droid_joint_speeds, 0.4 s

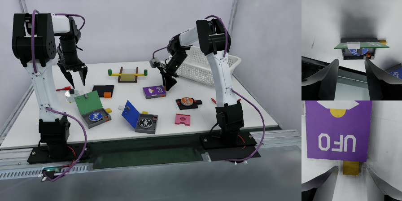R joints 15 125 95 -54 -34 -82, 404 -135 24, -6 57 -82, 99 14 2, 45. L joints -5 94 80 -71 -3 -35, 281 272 132, 7 5 -100, 50 -87 -1, 45. Camera -575 52 607, 82 -9 -56, -11 -99 0

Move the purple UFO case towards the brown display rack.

[-0.01, 0.00, -0.01, 0.00, 0.00, -0.01, 0.49, 0.00, 0.00, 0.00, 0.00, 0.00, 0.00, 0.50]
